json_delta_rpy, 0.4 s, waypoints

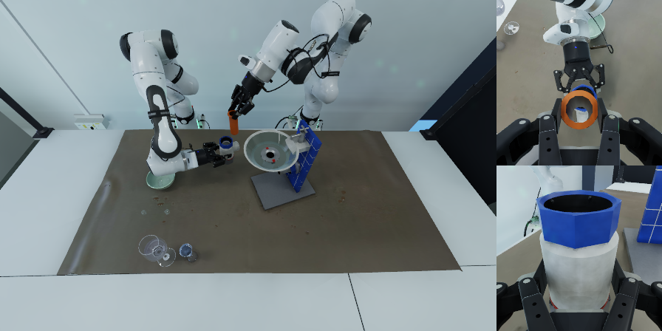R 422 -109 142, -45 87 -20, 89 46 0, 66. L 410 -72 358, 23 -54 -81, -94 -34 -4, 44. Camera 1044 -33 878, -59 3 -81, 2 100 2

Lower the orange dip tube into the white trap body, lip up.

{"right": {"position": {"x": -0.4, "y": 0.7, "z": -0.4}, "rotation": {"roll": 0.0, "pitch": -0.2, "yaw": 0.1}, "grip": 0.30}, "left": {"position": {"x": 10.0, "y": -37.8, "z": -13.0}, "rotation": {"roll": -2.4, "pitch": 0.9, "yaw": 0.2}, "grip": 0.04}}
